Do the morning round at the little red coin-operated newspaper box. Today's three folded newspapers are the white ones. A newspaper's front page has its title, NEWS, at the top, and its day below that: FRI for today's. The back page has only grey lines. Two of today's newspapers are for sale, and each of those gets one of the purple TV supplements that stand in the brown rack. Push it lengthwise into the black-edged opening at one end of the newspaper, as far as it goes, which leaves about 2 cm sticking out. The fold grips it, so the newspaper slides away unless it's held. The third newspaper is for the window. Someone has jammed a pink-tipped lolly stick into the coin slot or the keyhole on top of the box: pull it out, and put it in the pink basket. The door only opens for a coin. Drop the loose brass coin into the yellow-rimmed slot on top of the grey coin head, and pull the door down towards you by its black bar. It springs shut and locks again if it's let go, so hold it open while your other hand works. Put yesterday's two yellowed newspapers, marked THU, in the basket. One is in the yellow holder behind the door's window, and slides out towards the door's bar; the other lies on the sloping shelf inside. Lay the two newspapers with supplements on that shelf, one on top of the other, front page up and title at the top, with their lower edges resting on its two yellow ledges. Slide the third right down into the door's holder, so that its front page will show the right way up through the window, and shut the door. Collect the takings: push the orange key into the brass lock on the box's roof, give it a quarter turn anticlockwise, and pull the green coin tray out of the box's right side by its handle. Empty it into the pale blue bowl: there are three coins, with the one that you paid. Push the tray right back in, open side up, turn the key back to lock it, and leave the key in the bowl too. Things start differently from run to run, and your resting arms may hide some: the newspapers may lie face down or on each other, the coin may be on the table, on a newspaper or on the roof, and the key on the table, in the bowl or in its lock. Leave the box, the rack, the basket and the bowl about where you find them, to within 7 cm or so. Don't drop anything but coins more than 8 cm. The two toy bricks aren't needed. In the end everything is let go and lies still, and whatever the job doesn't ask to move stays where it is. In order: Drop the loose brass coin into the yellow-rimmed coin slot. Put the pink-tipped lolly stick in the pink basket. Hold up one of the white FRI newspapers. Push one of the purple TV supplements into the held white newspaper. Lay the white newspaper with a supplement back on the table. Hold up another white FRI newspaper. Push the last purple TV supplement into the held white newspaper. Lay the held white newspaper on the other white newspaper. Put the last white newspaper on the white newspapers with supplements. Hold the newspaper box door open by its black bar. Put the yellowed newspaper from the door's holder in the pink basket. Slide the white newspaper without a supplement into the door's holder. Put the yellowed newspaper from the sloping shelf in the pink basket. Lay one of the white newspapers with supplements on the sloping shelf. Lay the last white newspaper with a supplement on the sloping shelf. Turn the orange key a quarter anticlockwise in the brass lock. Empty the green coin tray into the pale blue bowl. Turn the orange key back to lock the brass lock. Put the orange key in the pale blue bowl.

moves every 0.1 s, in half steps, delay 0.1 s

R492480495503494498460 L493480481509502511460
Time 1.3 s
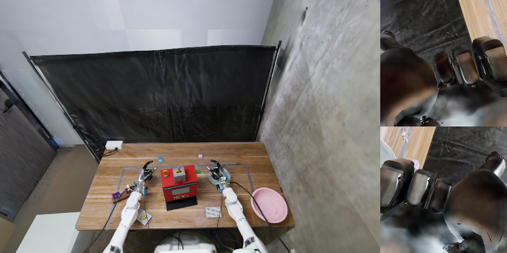C546 R538802438418477552461455420095e586776297 L439796432582483554459548577095e407775285

R485460490507486496460 L489460462520504521460
R481448488510482494462 L482460450523506526479
R484446489510484494476 L483472445521510527493
R483444487510484494494 L481486441519512528500
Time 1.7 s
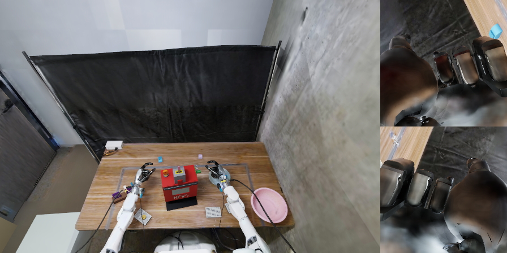C546 R535795436413478543468460414033e589774297 L437789425586489549456531584048e403774282

R481446484511482491500 L481494441520512530500
R481450484511482491500 L479510442517514529500
R480450482511482491500 L479518442514516531500
R479450477511482491500 L479526442512516532500
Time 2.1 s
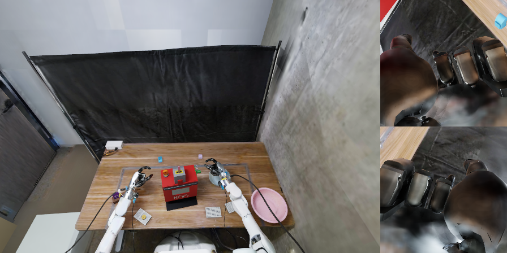C546 R531785432407480530477468408027e593771298 L434787413592502539461509592046e398771279

R479450477511482491500 L480530444511516531500
R478452476511482491500 L482538446507516531500
R477452474511482491500 L483540448505516532500
R478454471511484491500 L484540446506518534500
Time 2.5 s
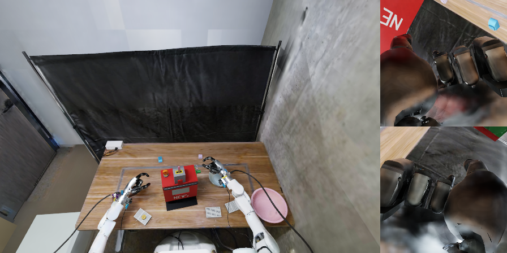C546 R526777427403484517488475404027e597768299 L431794401594521529472495596046e393767278

R478454471511484491500 L485542448503518533500
R478456471511484491500 L486540453503516533500
R478456471511484491500 L487540452502516534500
R477456469511486491500 L487536454501514532500
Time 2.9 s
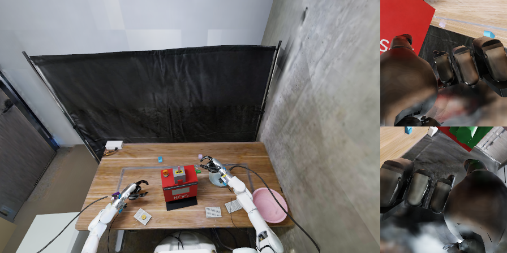C546 R521768420401490503499483401027e601764299 L429804389587546516489487598046e388762277

R477456469511486491500 L488536453499514533500
R476456468508486490500 L491534454500514535500
R477456469508488490500 L492532456498512536500
R477456469509488492500 L493528457498510536500
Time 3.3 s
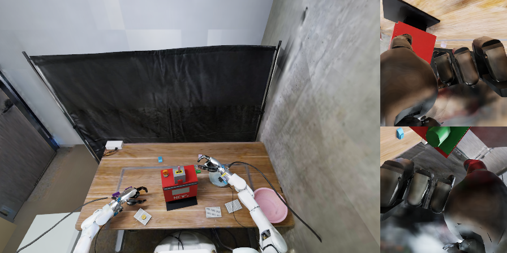C546 R517760415400496494506488401027e604761300 L427811381576564509500486599046e383756274

R477458469509490492500 L497526455498510536500
R477458469508490493500 L498522454497510534500
R477456469508490493500 L499520456497510534500
R477454469508490493500 L499516459498508536500
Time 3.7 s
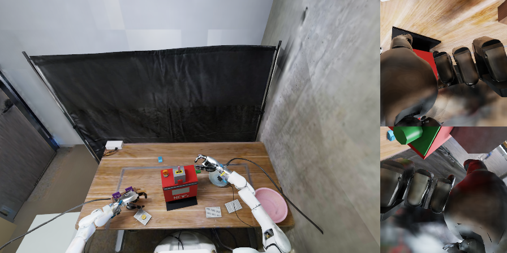C546 R512753408401501487513493401027e607758300 L425816374557582504510489599046e377747266

R475454470508490493500 L501512460499508538500
R476454472508492493500 L503508459498508539500e493474453
R476452472509492495500 L505506457497506537500e502498445
R487468482505496497500 L504496479501502518500
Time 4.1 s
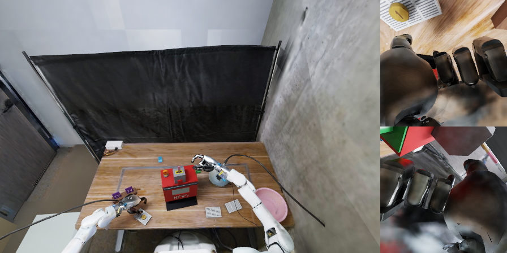C546 R508744403402507481519497402027e609754301 L424820366532595500517495598046e374738259

R489474486505496497500 L503490486503502517500
R486474485504496495500 L499496482502500522500
R485470483505496497500 L506492478501502521500e508510467
R492478491 L503494486500502512500e509518476
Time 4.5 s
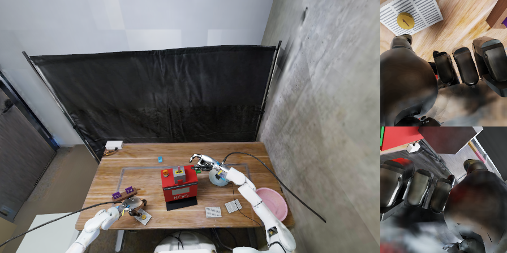C546 R505739399403510478522499402027e611752302 L423819363517599500519496598046e374737253

R494484494502498499500 L503492493501500509500
R493486492 L500492496502500511500
R492484491502498499500 L504494491502500511500
R495484491503498498500 L501496490502500511500
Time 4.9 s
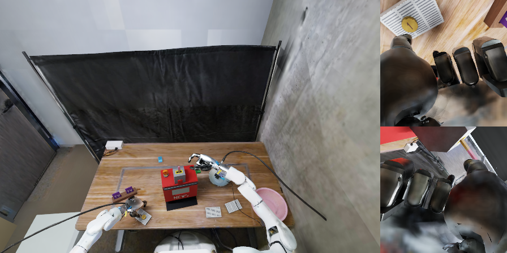C546 R503736398403511477523500403027e611751302 L423818361509600501520497598046e375739250

R496484493 L503496489501502509500
R494484494502498499500 L502496492499502510500
R494486494 L500498493499500510500
R497492495 L502498496e503508493
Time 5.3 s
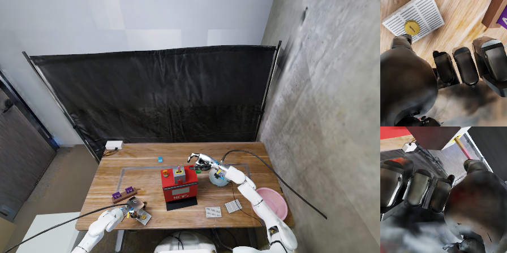C546 R502733396404512476524501403027e612750302 L423817359501600501520499598046e375739248

Le503508493
hold
hold
hold
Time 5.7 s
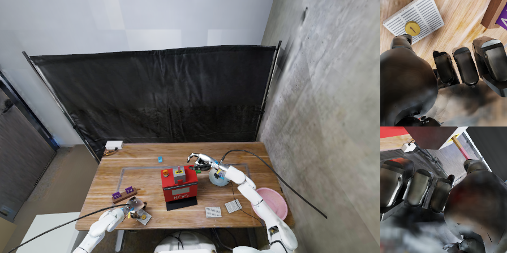C546 R502733396404512476524502403027e611750303 L423817359500600501520499598046e375739248

R477502497502498499500 L499508498498500485500
R454506493 L495518496495500468500
R441506487500496500500 L482526497493498465500
R440506482 L480528498491498466500
R441506484 L483528499491498466500
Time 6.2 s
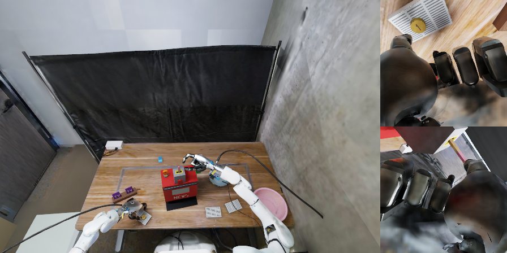C546 R494734395404513475525502403027e609752305 L424820358522598498521498598046e376741250

R443506483 L484526500492498467500
R462504488 L487520501495498480500
R483500491 L488520503494498478500
R496500498 L496520500493498469500
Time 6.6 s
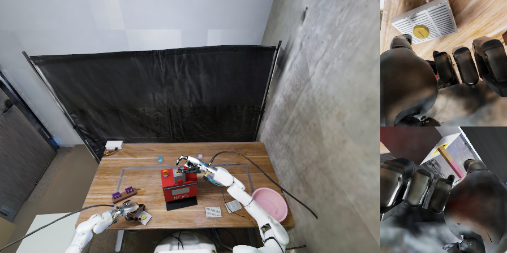C546 R486735392404512475526502403027e606754307 L422824357541591493520498598046e376744256

L497530502495498480500
L504526502498498492500
L509516504
L507514500
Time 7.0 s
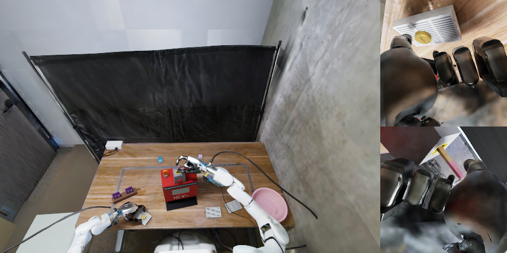C546 R485735392404513475526502403027e606754307 L423828357552585491519499598046e378749261

L507514500
L507512500
L503514501
L499516503
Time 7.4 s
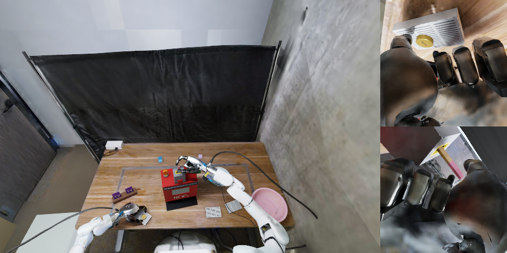C546 R485735392404513475526502403027e606754307 L424831357552585491519499598046e379751261

L499510503
hold
hold
hold
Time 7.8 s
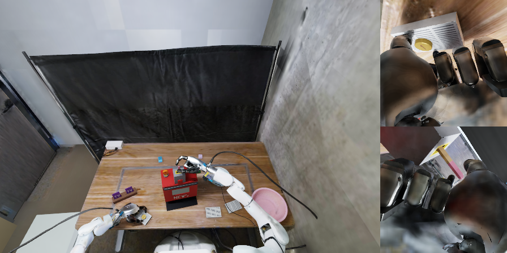C546 R485735392404513475526502403028e606754307 L424832357552585491519499598046e380752262

hold
R500500500500498500472 L499502498500500500460
R500500500500498500472 L499502498500500500460
L497502499500500500476
L497502499500500500476
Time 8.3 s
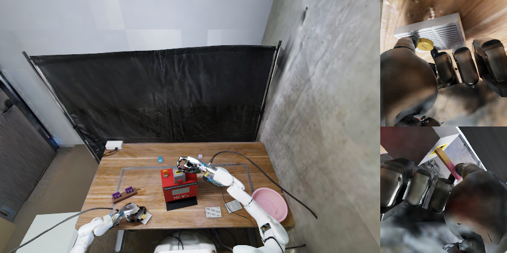C546 R485735392404513474527502404001e606754308 L424832357553585491519498598027e380752262

L497502499500500500476
hold
R501476502 L499482498
R501450502 L500462500
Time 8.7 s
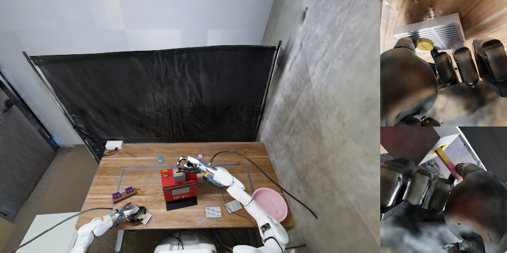C546 R485735392404513474527501404001e606754308 L424832357552585491519499598027e380752262

R500430500 L503444501
R501424502 L504440500
R503434501 L503462498
R503454501 L503484498
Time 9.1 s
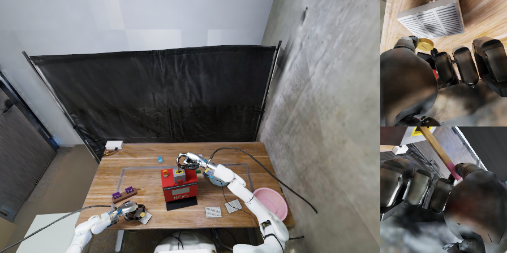C546 R485725392404512473527500404001e606751311 L424823357552585491519499598027e377747260

R502472499 L503494498
R500480496 L504494500
R500480496 L505492501
R500480496 L503494501
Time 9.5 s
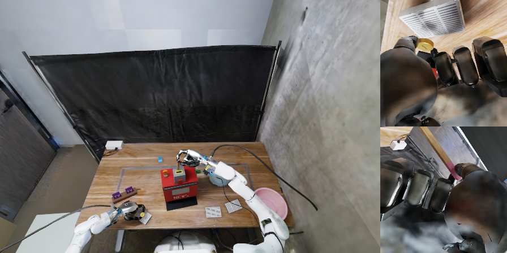C546 R485719393404512474526502404000e606749313 L424822357552585491519499598027e377746259

R500480496
R498486497
R498492497
R499496494
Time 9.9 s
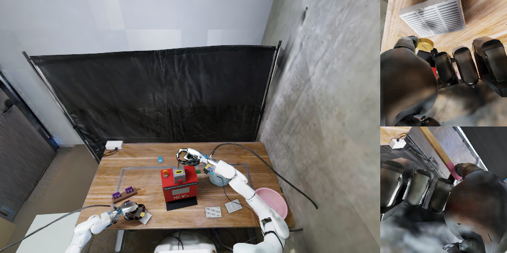C546 R485717393404513474526502403000e606748314 L424822357552585491519498598027e377746259

R499500494
R499500494
hold
hold
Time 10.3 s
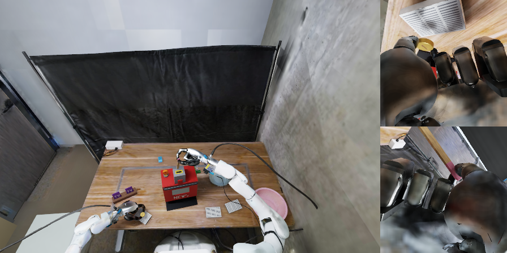C546 R485716392404513474527502404000e607748314 L424822357552585491519498598027e377746259

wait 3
R526500489494508490500 L506482510501504506490
R553502475487514482500 L514464520502510511490
R567500472489518478500 L519452528504512511490
R566506474489518478500 L518452531505512513490
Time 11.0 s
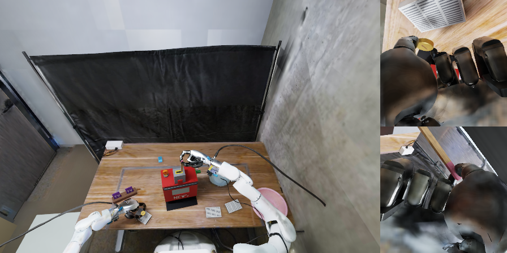C546 R492717389404518478521493402000e612743309 L426818359548587489523499597027e376743261

R567512479492516479500 L517452529505514513490e500498519
R569516482493516481500 L520450530505514513490e501506521
R568520485491516482500 L521446534507512512490
R567524488491516482500 L518444534507512512490
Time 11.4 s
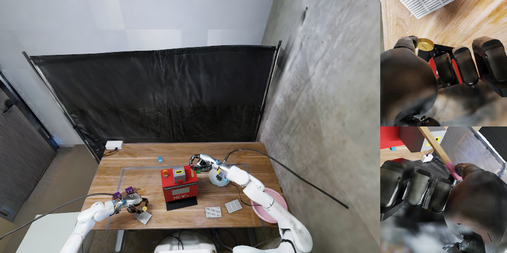C546 R505720384406530487508484402000e620733299 L429810363539591487532500595027e375742265

R566526489492514484500e508510463 L516448530507512515490
R567528490493514485500e502526468 L515452528507512515490e503504528
R565526491493514488500 L516450527507514515490e507514531
R563526493493514488500 L517446532507514512490
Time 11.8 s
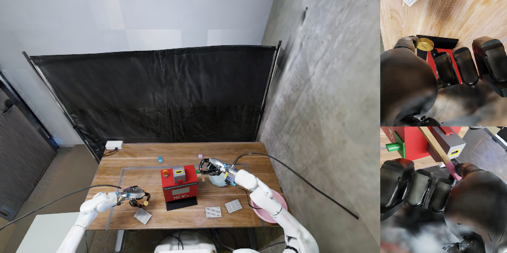C546 R518726382409541494497477403000e623733292 L432801368528595487540501592027e374739270

R564530494495512487500 L518442534510512513490
R563534497495512487500 L515446528509512515490
R563536497493512488500 L514448527508514516490e506502541
R562536495493512488500e500518469 L512446528508514516490e508506544
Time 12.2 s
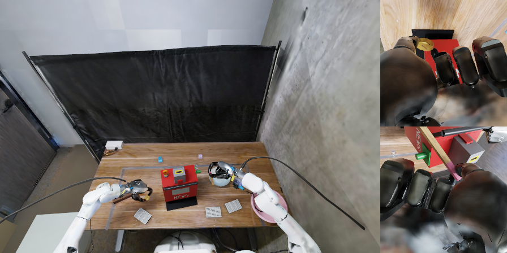C546 R530733381413549499486474404000e624734285 L434791373517598489548501588027e374738277

R562536498496512489500e500518469 L516442530511512514490
R560538499497510490500 L513442530511512514490
R560540499496510489500 L512446528510512517490
R560542499494510490500 L513444525510514517490
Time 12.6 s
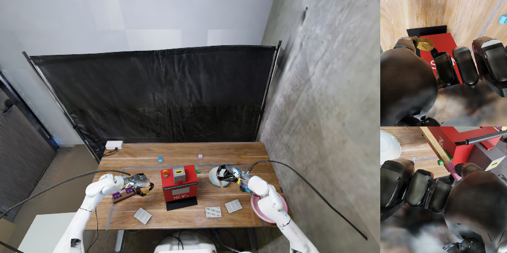C546 R544741380418558504476472407000e624737278 L436780378504600494556503583027e376737286

R560540499494510490500 L513442525513514518490
R561542501494510490500 L511444526513514518490
R561542501496510489500 L512444523513514518490
R561544501497510490500 L512444523514514520490
